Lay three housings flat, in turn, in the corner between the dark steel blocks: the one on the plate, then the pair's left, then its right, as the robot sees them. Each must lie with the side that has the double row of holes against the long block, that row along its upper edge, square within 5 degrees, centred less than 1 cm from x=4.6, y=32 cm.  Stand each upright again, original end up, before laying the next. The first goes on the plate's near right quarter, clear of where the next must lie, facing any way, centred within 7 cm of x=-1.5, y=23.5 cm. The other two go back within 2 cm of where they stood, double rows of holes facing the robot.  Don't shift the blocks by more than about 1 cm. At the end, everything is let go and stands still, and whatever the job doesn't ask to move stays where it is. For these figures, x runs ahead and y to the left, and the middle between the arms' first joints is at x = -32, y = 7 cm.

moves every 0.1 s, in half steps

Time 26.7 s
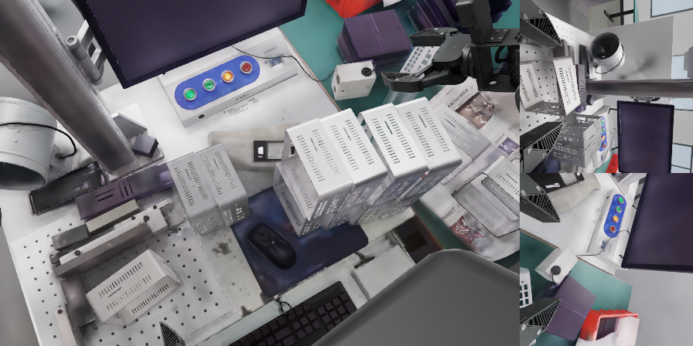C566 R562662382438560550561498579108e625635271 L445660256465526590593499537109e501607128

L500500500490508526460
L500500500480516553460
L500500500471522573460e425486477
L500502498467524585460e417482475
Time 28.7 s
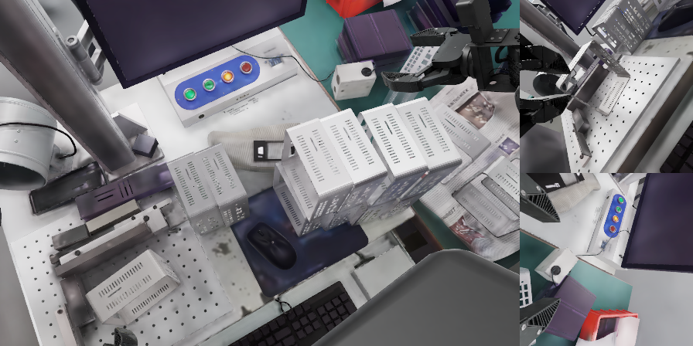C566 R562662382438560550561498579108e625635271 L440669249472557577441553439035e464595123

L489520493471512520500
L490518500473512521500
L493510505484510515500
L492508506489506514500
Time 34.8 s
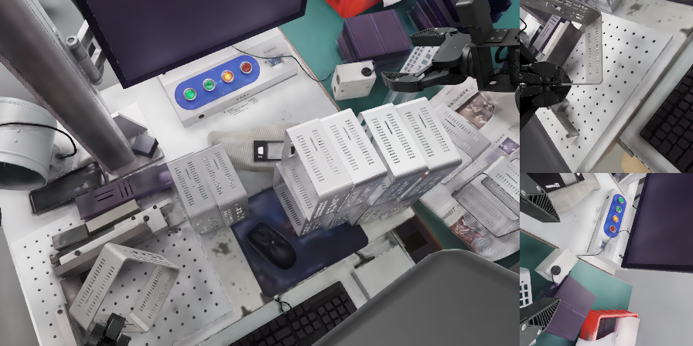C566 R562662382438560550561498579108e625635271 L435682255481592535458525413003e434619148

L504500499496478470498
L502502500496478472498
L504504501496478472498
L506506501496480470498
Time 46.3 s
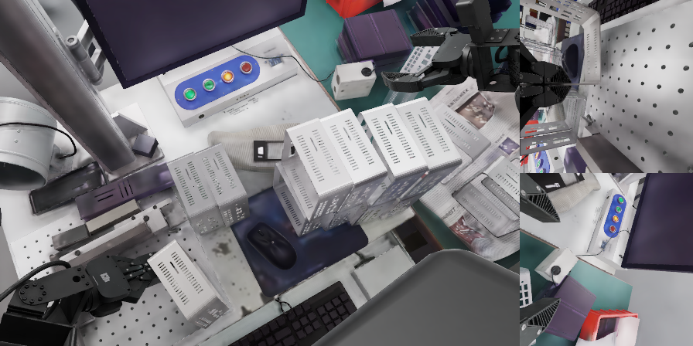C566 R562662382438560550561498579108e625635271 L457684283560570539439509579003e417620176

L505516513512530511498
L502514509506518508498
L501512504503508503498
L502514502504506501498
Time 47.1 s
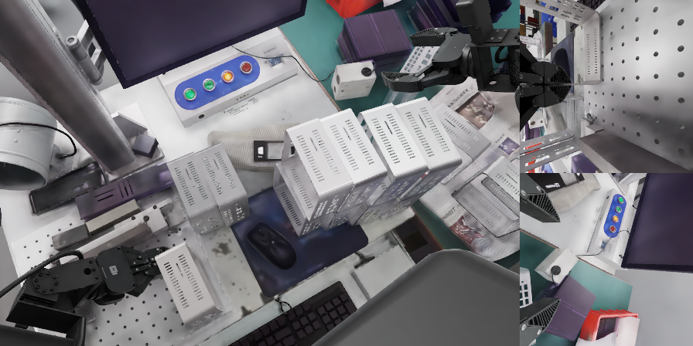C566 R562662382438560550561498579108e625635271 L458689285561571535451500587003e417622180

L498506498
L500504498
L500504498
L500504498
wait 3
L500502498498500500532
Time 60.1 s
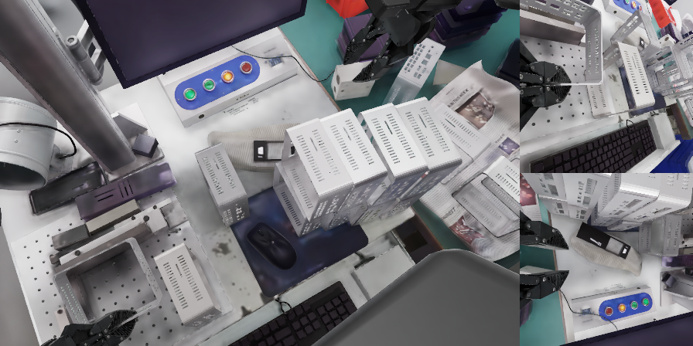C566 R540653366460592496460486591035e622562308 L441687259552567552545530416003e422605152

L502534498468498480498
L497536503469498483498
L492536510471498485498
L490530518480498489498
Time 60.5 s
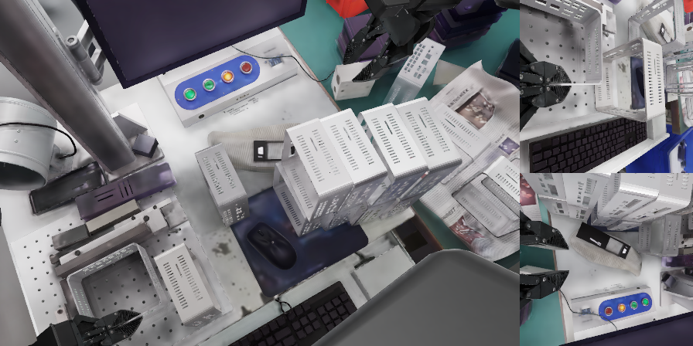C566 R540652366460592496460486591035e622562308 L441695258561571536548504413003e419610160

L486524524489498493498
L487514513
L492508508
L495504503502500500532
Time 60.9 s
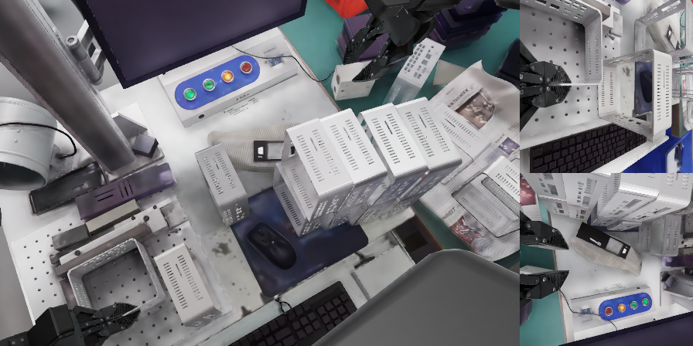C566 R540652366460592496460486591035e622562308 L439697261562571534549500413006e420616163

L500502500502502500532
L498502498500500500526
L498504498500500500510
L498504498
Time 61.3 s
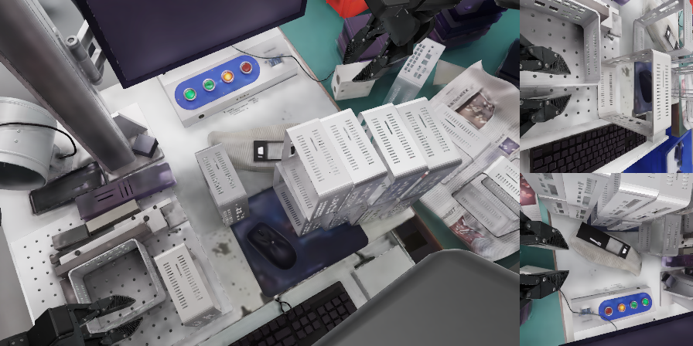C566 R540652366460592496460486591035e622562308 L439697261562570535549500413034e420616163

hold
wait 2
L491490494
L482480490
L476474488
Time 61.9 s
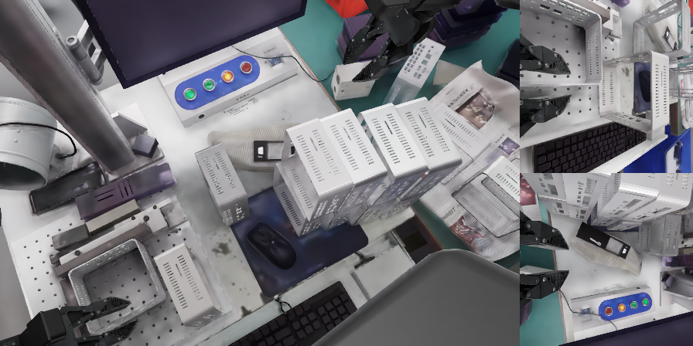C566 R540652366460592496460486591035e622562308 L437695259562570535549500413034e419613163

L478476489
L484480490
L485484493
L493490496
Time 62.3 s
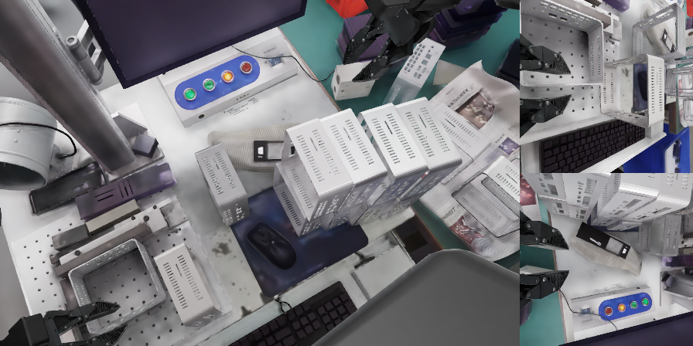C566 R540652366460592496460486591035e622562308 L434691257562570535549500413034e418609162

L493492496
L491490496
L489488495
L489488495
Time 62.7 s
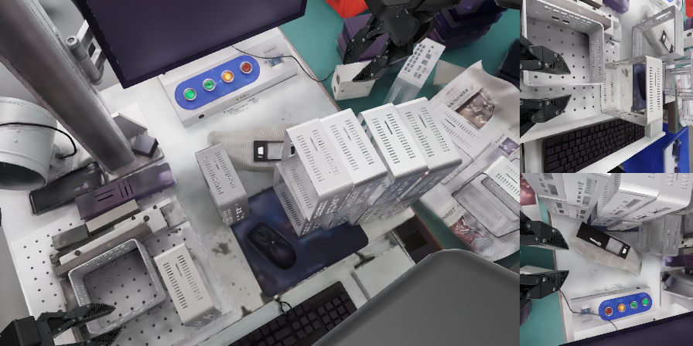C566 R540652366460592496460486591035e622562308 L432690257562570535548500413034e417607161

L491490496
L494494499
hold
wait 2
L513516507
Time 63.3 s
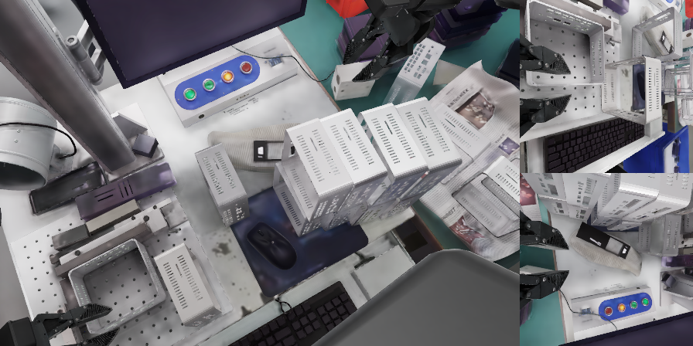C566 R540652366460592496460486591035e622562308 L432689256562571535548500413034e417607161

L528532514498498500500
L535536518
L531528519
L519516515
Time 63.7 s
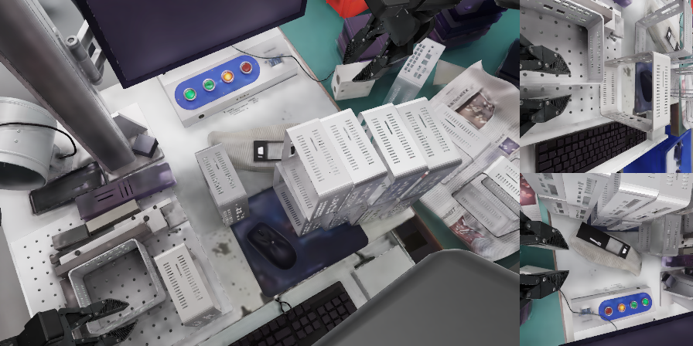C566 R540652366460592496460486591035e622562308 L437696259562571534549499413034e419613163

L512510509
L510510508
L509508506500500500466
L503502505502500500466
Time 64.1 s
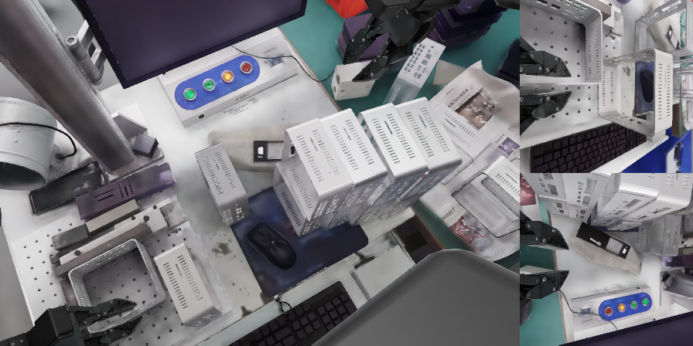C566 R540652366460592496460486591035e622562308 L439697260562571534549499413015e420615163

L500500502502500500476
L500500500500500500495
hold
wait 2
L504492499
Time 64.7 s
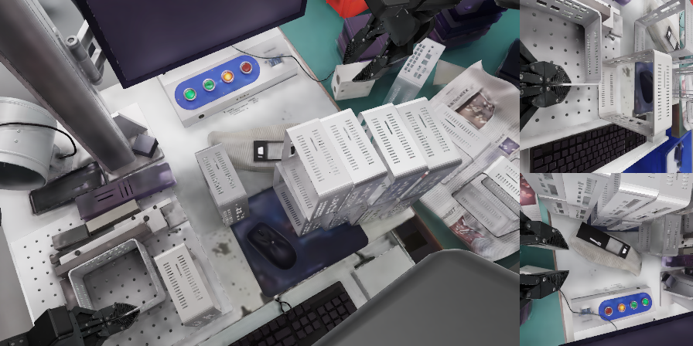C566 R540652366460592496460486591035e622562308 L439697260562571535549500413003e420615163

L509484498
L511474496
L513468499
L508480500
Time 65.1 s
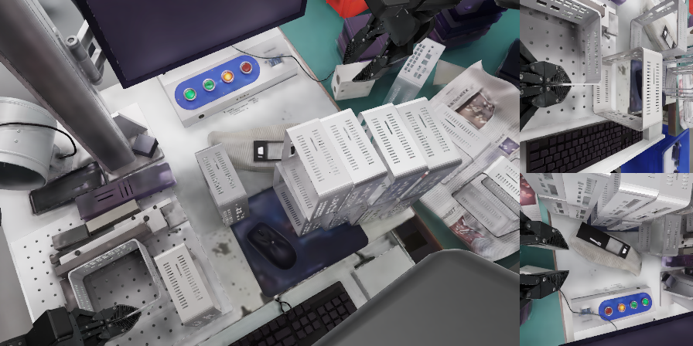C566 R540652366460592496460486591035e622562308 L441693259562571534549499413003e418611162

L504492501
L502496502
L499496504
L499496504
L499496504
L499496504
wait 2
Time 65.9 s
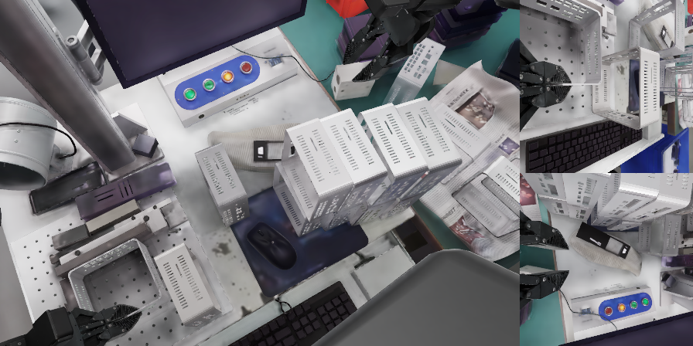C566 R540652366460592496460486591035e622562308 L441693259562571535549500413003e418609161

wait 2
L503490495512502503498
L506480491521502505498
L504484482527504508498
L500490482531504509498
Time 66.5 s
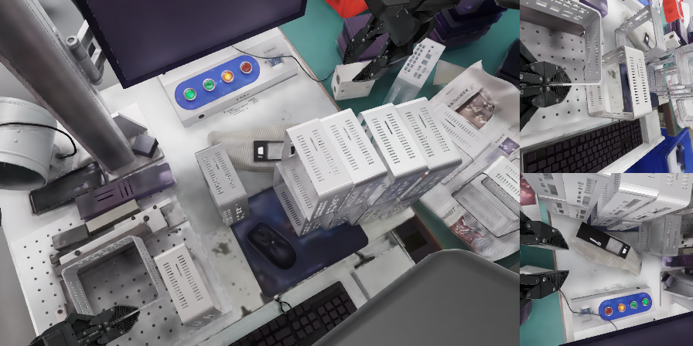C566 R540652366460592496460486591035e622562308 L441688260559566547547519414003e417603158

L494496482532504511498
L489498485532504513498
L487494493532506513498
L486492499534506514498
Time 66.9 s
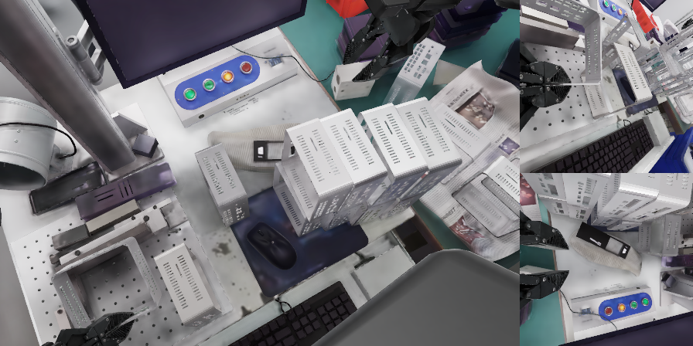C566 R540652366460592496460486591035e622562308 L440685258556558560540544420003e420604155

L484490509533506516498e528540484
L480488516533506518498
L477482528534506520498
L476482532532508522498
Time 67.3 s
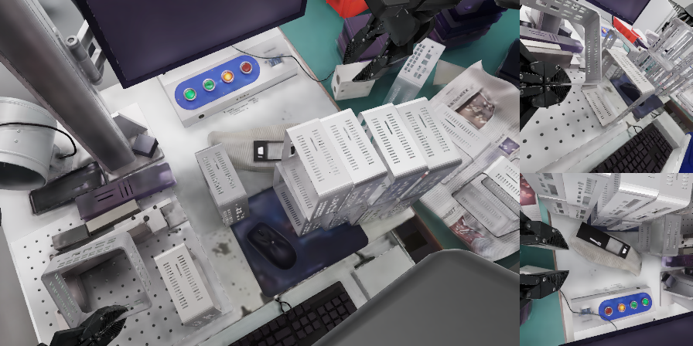C566 R540652366460592496460486591035e622562308 L437683262552549569527567431003e424612154

L477480538530512521498
L476480542530512523498
L476480550529512525498
L478480552528514523498
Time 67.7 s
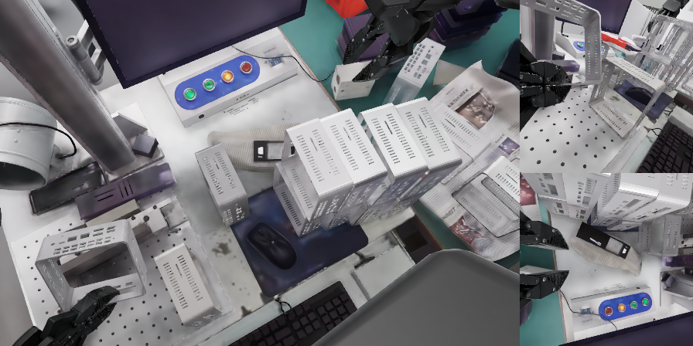C566 R540652366460592496460486591035e622562308 L433679270552543574508583445003e425619159

L481478557528516523498
L481478559525516524498
L486478562525516524498
L488478563527518525498
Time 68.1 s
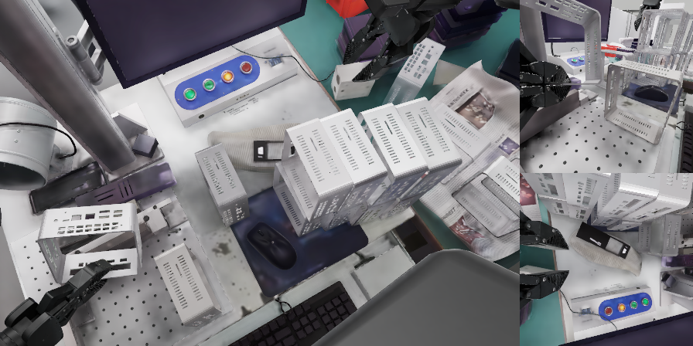C566 R540652366460592496460486591035e622562308 L430676281554540574485591462003e423625170

L494480562528520523498
L494480562526518522498
L499480561526518522498
L501480560526520522498
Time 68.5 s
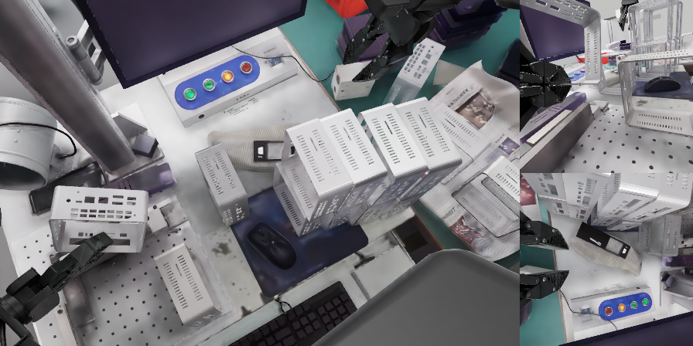C566 R540652366460592496460486591035e622562308 L429673292558535573466592483003e421629183

L505482559524522522498
L508482557523522524498
L512482554523524524498
L515482553524526522498
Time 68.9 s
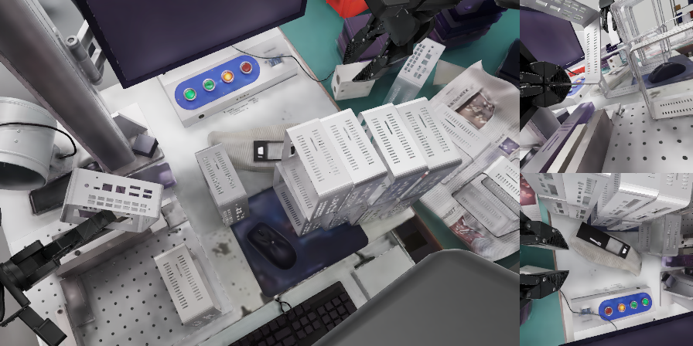C566 R540652366460592496460486591035e622562309 L431670303565534568449586505003e419627193

L517482551522526521498
L516484549521524523498
R487506493 L517482543519526523498
R472512488498498502500 L518482539518528522498
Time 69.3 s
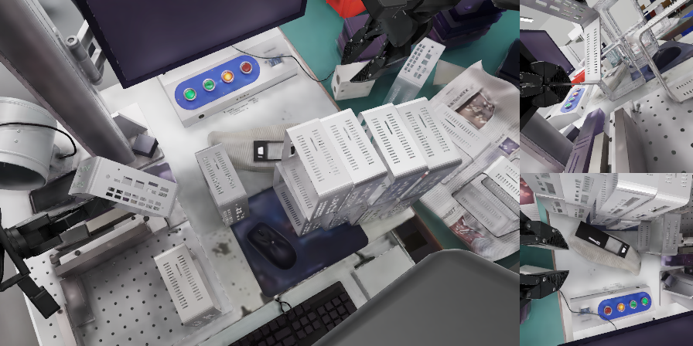C566 R538653366459591496460486591035e621562309 L434667311571536560439575528003e417624203

R452518477 L518480537518528520498
R440522474496496501500 L519482533516528520498
R458516478 L514490522509518514498
R459518481496498499500 L514490522510518512498
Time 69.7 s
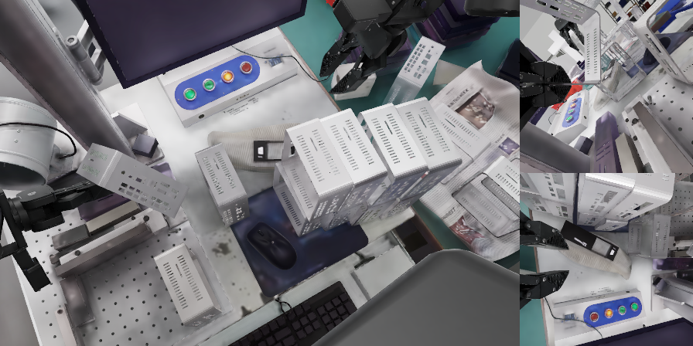C566 R529656362459591493459488590035e614560313 L437664316576539551437563545003e416620211

R446520478494498501500 L516492520513522515498
R454518477494496501500 L516492520511518513498
R453520479496496501500 L516498518509518514498
R444522477494498501500 L518500518511522517498
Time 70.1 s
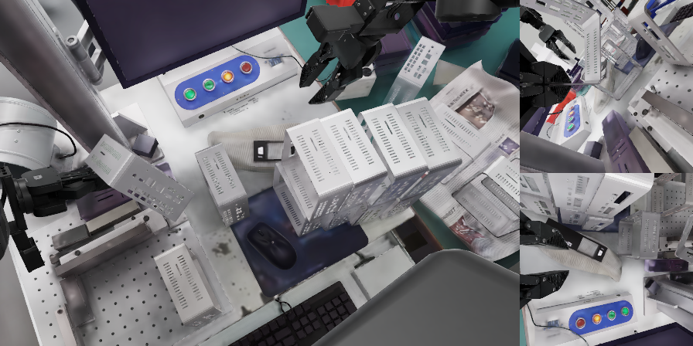C566 R518660358458590489457491590035e606560317 L440663320579544543438553558003e416618217

R450516476494496501500 L519498517511520513498
R451518479496496499500 L517504516511518515498
R444520477494498501500 L521514515512522519498
R452516477494498501500 L522508513509518514498
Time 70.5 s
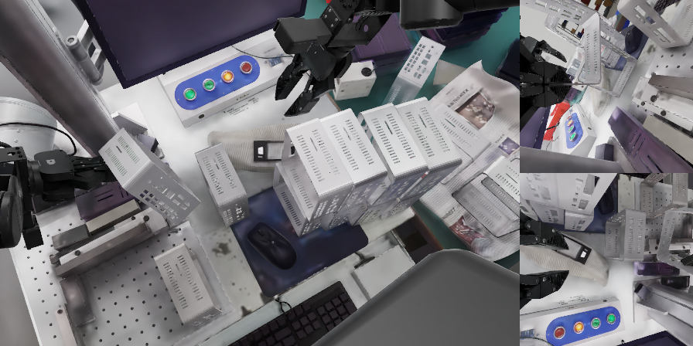C566 R507663353458589484456495589035e597561321 L444663323579550536442541571003e417617222

R453520479496498499500 L522518513511516515498
R444522475494498499500 L525528516514518520498
R452518477 L526526510511516517498
R453518479 L526532510511516517498e504496511
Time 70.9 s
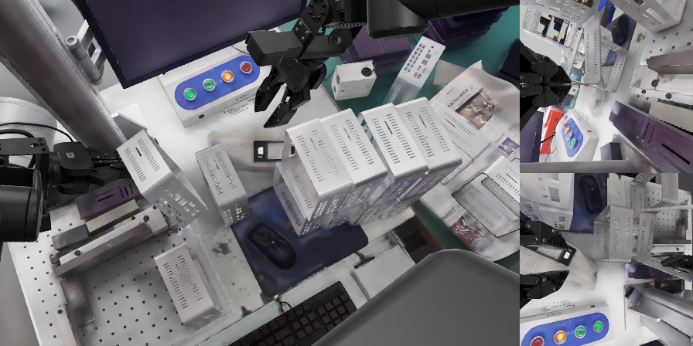C566 R497667349458589481455498589035e588562323 L448668326576556532447527580003e419618225

R446520476496500499500 L528544514516516522498e504498511
R454516475 L524540510510512519498
R461516481 L527546506510512519498
R461516481498502502500 L528552510512514521498
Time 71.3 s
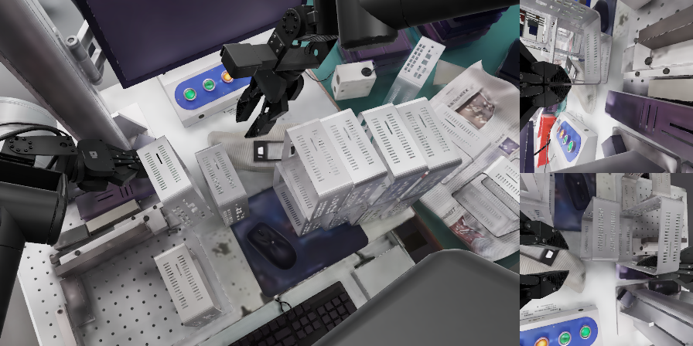C566 R488670344458588480455499589035e581564325 L452676328570565531451512586003e420618226

R466514480 L532552505509512516498
R478514489 L523544505508508512498
R485514493 L516540504506506510498
R489512493 L516534502505506507498
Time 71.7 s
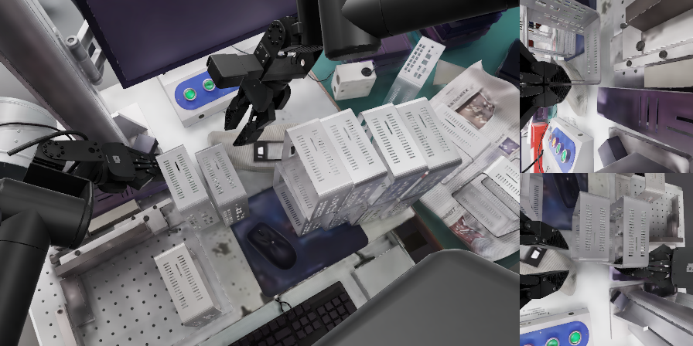C566 R483672342458588479455500589035e577566325 L456684330566569530455503589003e422620227

R493510496 L512530501503504507498
R494506499 L508520500
L506516499
L504518501
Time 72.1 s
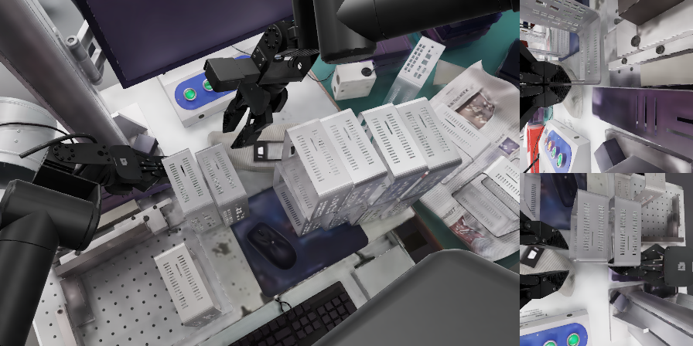C566 R483673341458588479455500589035e576567325 L457688330564570530456501590003e423621228

L506520499502502502498
L506520499e499496504
L506516499e499494506
L500512500
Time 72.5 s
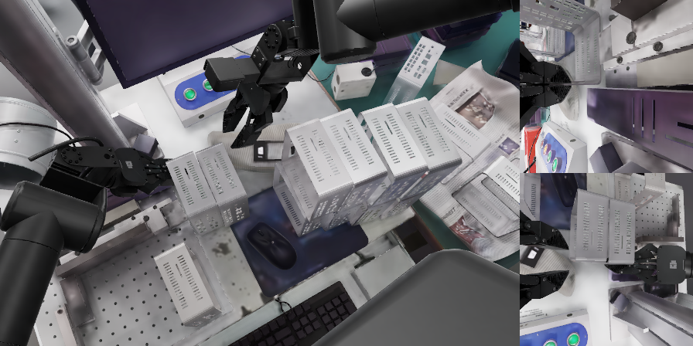C566 R483673341458588479455500589035e576567325 L458691330564571530457501590003e423621229

L500508500
L502504500
L502504500
L502504500
L502504500
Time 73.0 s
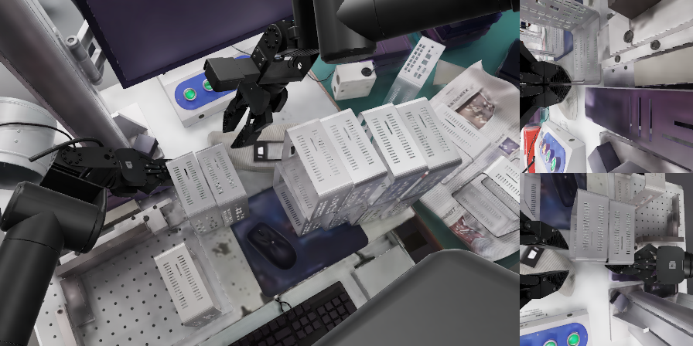C566 R483673341458588479455500589035e576567325 L458691330564571530457500590003e424621229

hold
hold
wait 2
R493516494500502500500 L500500500500500502532
R484530488500504498500 L500500500500500502532
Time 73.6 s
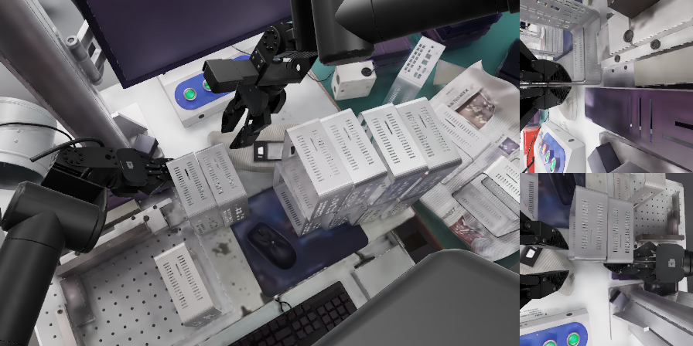C566 R481675341457588480456499590035e574568326 L458691330564571530457500590016e424621229

R479546483 L500500500500500500526
R473552484500502500500 L498500500500500500510
R477552485 L487488493
R479548483 L478474487
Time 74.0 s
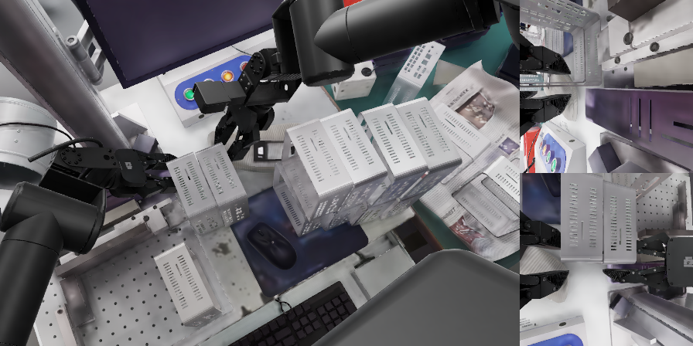C566 R477685339458588481458499591035e569574326 L457690329564571530457500590034e423621228

R482538488 L464460486
R486530489 L462456485
R491516494 L473470492
R495512497 L479476493
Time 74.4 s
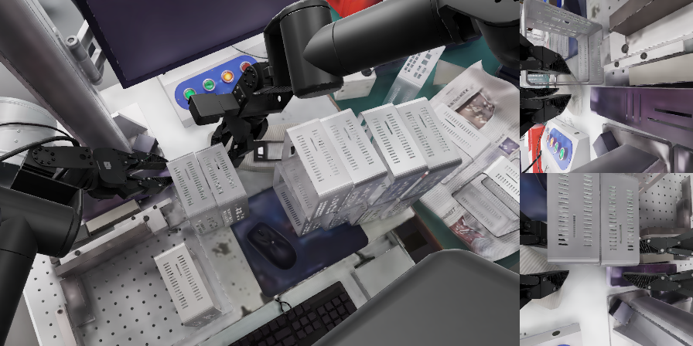C566 R475690337458588480458500591035e565578326 L451684327564571530457500590034e419618225

R494510499 L482476490
R497508497 L481478494
R497502497500500500465 L494488499
R498498500500500500465 L500496502
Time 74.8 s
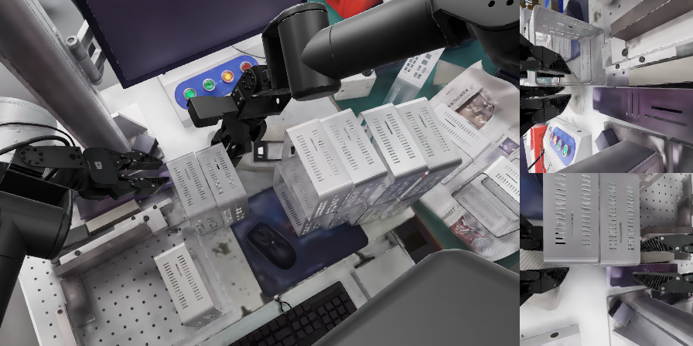C566 R474691337458588480458500591016e565579326 L449681325564571530457500590034e418616223

R498498500500500500476
R500500502500500500494
R501502504
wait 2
R501492504
R503484505
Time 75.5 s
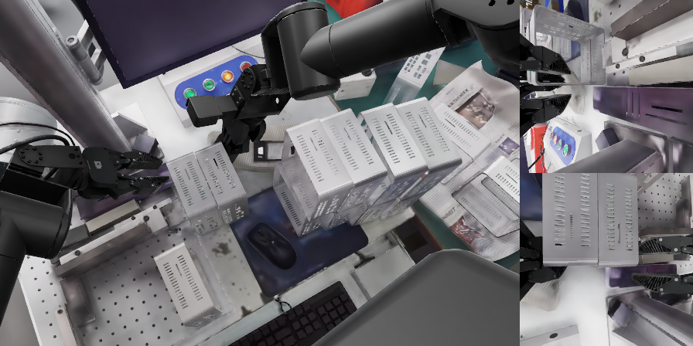C566 R474690336458589480458500591003e565578326 L449681326564571530457500590034e418616223

R503482505
R501480504
R502480502
R502480502
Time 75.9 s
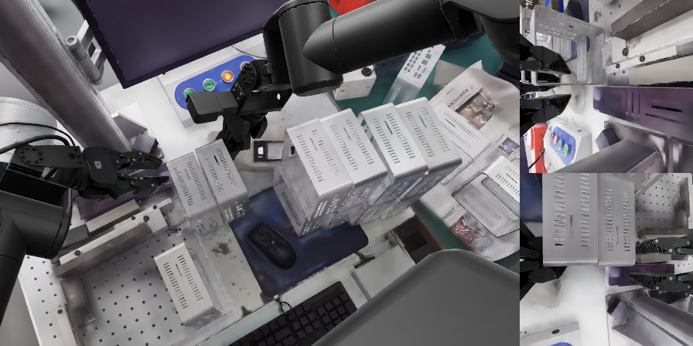C566 R474688337458589480458500591003e566576326 L449681326564571530457500590034e418616223

R501480504
R500482502
R498488502
R500494502
